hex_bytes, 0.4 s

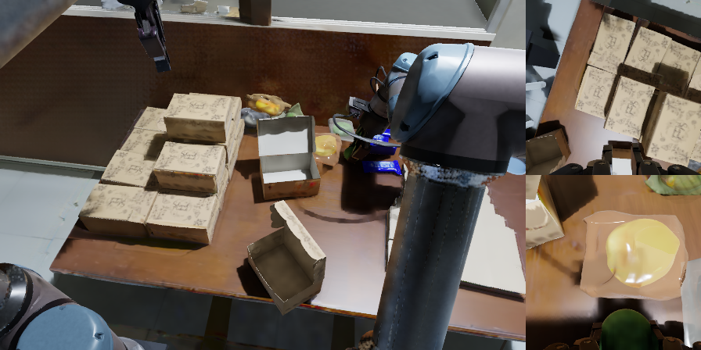R 256 744 754, -27 96 3, 23 3 97, 45. L -184 340 587, 7 100 1, -19 0 98, 20. Camera 764, -1 74 67, 100 1 0

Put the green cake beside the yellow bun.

8027FE7F78008008007D4800800800800800800C65
